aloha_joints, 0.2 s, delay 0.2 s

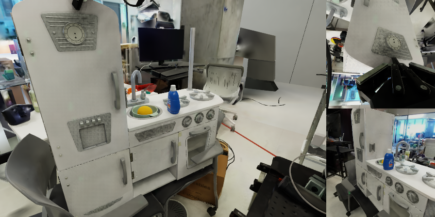R joints 0 28 29 -71 -28 138 22, 794 283 670, 69 16 -70, -22 98 1, 0. Camera 273 515 606, 63 -67 -40, -73 -69 0
[-0.001, 0.487, 0.500, -1.241, -0.491, 2.409, 0.383, 0.00]

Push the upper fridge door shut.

[0.010, 0.491, 0.487, -1.238, -0.504, 2.423, 0.396, 0.00]
